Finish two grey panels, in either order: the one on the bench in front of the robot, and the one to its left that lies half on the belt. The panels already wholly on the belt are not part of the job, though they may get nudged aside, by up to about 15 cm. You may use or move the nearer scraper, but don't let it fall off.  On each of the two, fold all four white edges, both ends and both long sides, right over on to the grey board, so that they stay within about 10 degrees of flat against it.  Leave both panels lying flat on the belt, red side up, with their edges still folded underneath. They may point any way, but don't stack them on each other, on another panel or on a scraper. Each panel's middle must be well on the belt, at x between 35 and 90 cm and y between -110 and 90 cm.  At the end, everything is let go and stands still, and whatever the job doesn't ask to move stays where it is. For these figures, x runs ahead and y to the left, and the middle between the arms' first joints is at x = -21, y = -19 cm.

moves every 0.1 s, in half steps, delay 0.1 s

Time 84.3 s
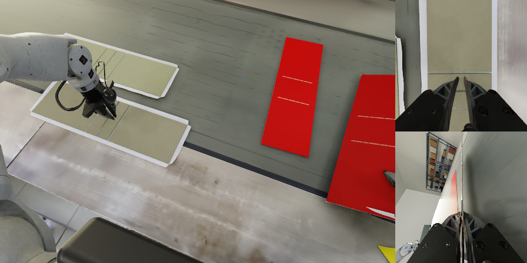C560 R634672318473533590539590479003e597608219 L430685371519598492463500407016e411567318

R505522496
R505510496
R503502497
R502502499500500500540
R500502500500500500540
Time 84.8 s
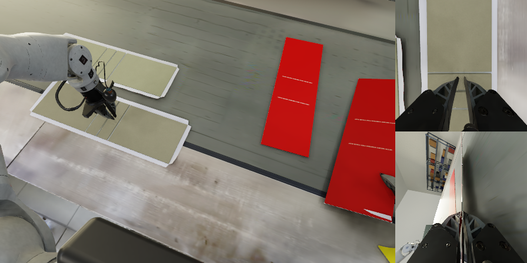C560 R634676318472532590537591479007e595612223 L430685371519598492463500407016e411567318

R499502498500500500540
R500500500500500500538
R500500500500500500525
R500500500500500500511
hold
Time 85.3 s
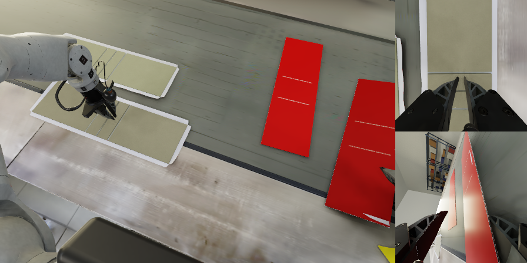C560 R634676318472532590537591479069e595612224 L430685371519598492463500407016e411567318

hold
hold
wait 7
R500510500494500489500
R500518500489500478500
R496516501487500475500
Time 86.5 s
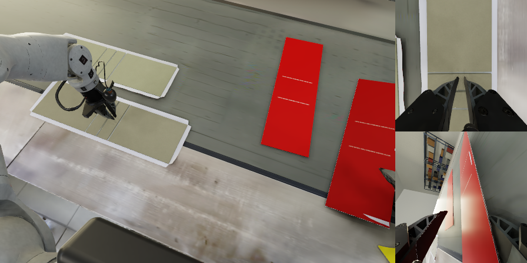C560 R635678318474535590540589477070e596611222 L430685371519598492463500407016e411567318

R496512506488498477500
R494512506486498477500
R495516504486498477500
R503506497494498487500
R516500491
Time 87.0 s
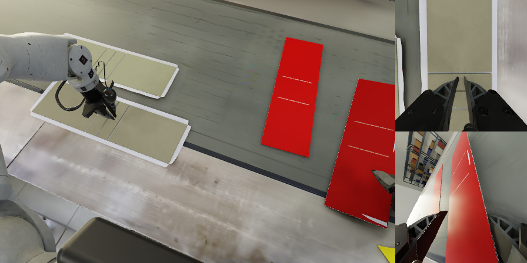C560 R635683317483552584558574466070e598605215 L430685371519598492463500407016e411567318

R518498492
R518500492
R518498492
R518500492
R516494492
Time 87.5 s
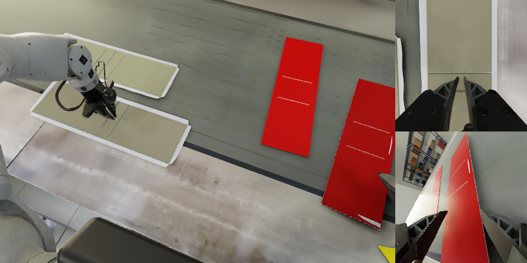C560 R638683315483552584559573466070e598606217 L430685371519598492463500407016e411567318

R516490492
R515480493
R509474495
R508470497
R506468500
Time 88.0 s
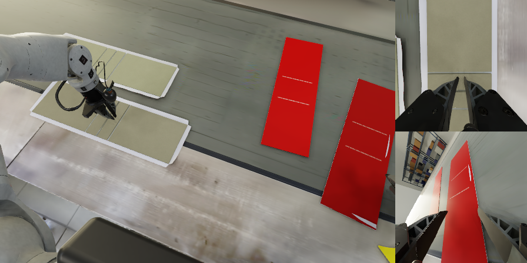C560 R642679313484552584559573466070e599604216 L430685371519598492463500407016e411567318

R506468498
R504476499
R503488501
R499496503
hold
